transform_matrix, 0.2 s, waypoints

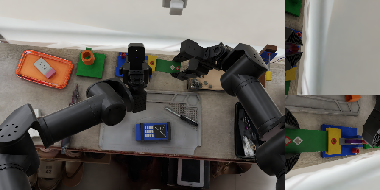R 553 -58 60, 7 60 -80, 99 -11 1, 46. L 566 89 131, 76 7 -65, 5 -100 -4, 13. Camera 155 48 1155, 26 1 -97, 4 -100 0
right matrix: 0.083 0.994 0.074 0.553 0.791 -0.111 0.602 -0.058 0.606 0.009 -0.795 0.060; gripper: 0.046
left matrix: 0.651 0.049 0.758 0.566 -0.001 -0.998 0.066 0.089 0.759 -0.044 -0.649 0.131; gripper: 0.013

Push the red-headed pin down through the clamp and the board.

right matrix: 0.085 0.994 0.073 0.552 0.788 -0.111 0.606 -0.056 0.610 0.006 -0.793 0.061; gripper: 0.000
left matrix: 0.652 0.053 0.756 0.564 -0.002 -0.997 0.072 0.089 0.758 -0.049 -0.650 0.130; gripper: 0.000
